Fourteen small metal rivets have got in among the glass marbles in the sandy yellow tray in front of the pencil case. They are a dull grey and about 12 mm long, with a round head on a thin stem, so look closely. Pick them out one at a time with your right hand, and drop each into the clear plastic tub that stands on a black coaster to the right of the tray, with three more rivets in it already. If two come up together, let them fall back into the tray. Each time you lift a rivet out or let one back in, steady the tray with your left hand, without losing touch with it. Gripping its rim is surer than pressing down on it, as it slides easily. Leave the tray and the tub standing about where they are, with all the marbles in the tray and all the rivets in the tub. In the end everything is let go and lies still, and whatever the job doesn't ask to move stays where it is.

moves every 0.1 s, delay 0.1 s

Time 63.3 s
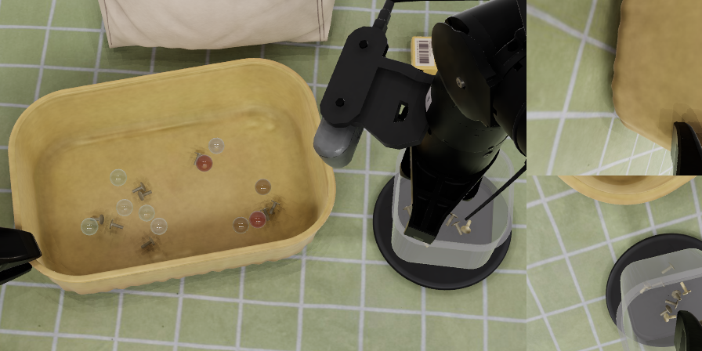C566 R532695329495600508535494594011 L455701318572558538551418527013

R508530501501496498500
R504524501500498498514
R504520500
R504511499
R504504499500500498495
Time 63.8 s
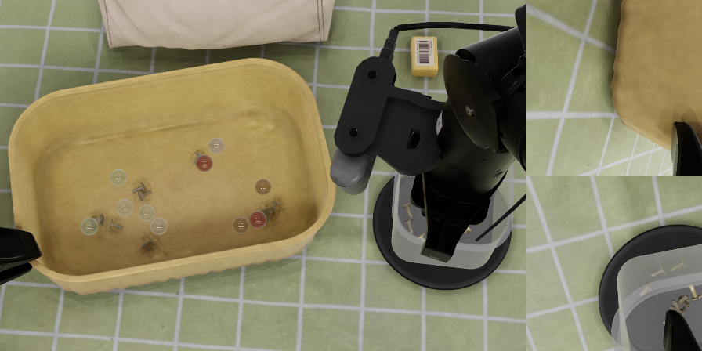C566 R534702329496600509531493595023 L455701318572558538551418527013

R494487498500498499495
R484472496499496500500
R471473495499493501500
R461484492498490502500
R456496491497489503500
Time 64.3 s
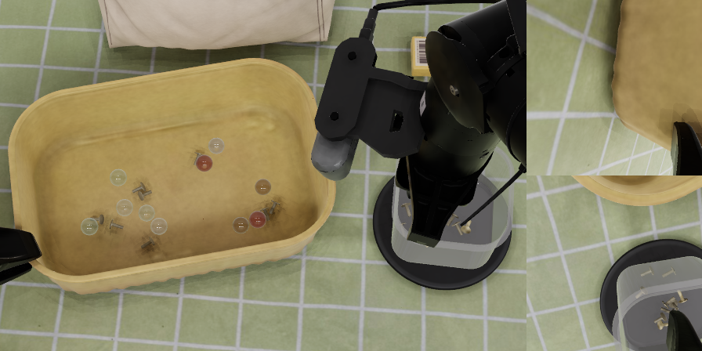C566 R530696330495599510528492596019 L455701318572558538551418527013

R467504493497492502500
R468506493497492502500
R464506492497491502500
R458505492497489503500
R467506493497491502500
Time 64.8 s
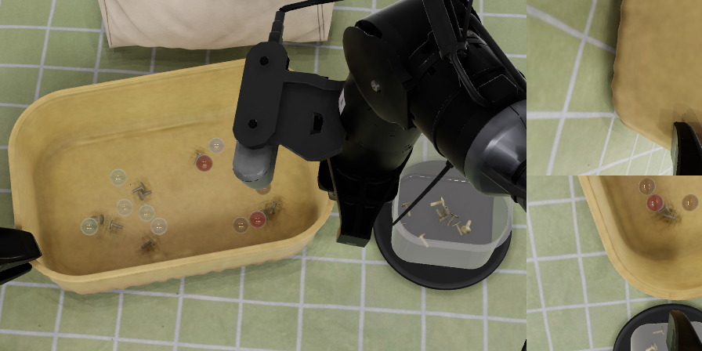C566 R513693329489599508514494599019 L455701318572558538551418527013

R467506492497491502500
R464506493497490502500
R458505493497489503500
R468505492497492502500
R468508492498492502500
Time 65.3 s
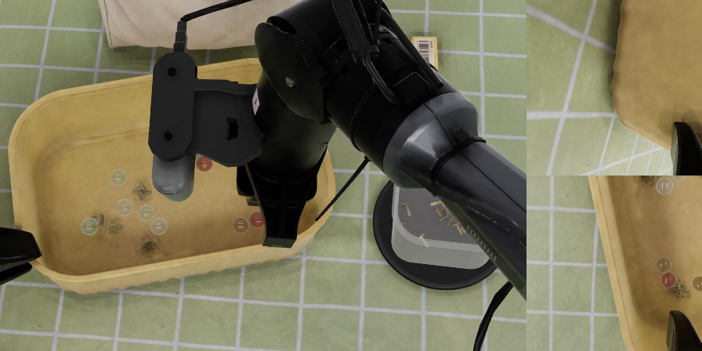C566 R498693328483598504501496600019 L455701318572558538551418527013

R465511492499491503500
R462512493500491504500
R469511493499493503500
R478516494499496501500
R485520496
